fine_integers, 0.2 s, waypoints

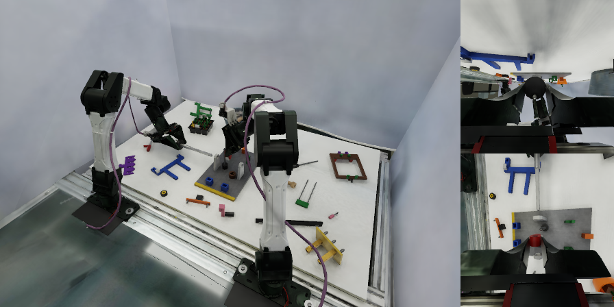R 338 7 118, -14 72 -68, 98 -1 -22, 25. L 335 248 68, -1 -50 -87, 100 -1 -1, 46. Camera -290 -340 692, 68 37 -63, 47 -88 -1
33842,678,11772,-17686,-15907,-5323,2507,33470,24835,6846,19363,19292,-5290,4585

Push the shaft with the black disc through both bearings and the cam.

33336,407,11253,-17813,-15865,-4890,0,33455,24841,6847,19358,19286,-5301,87
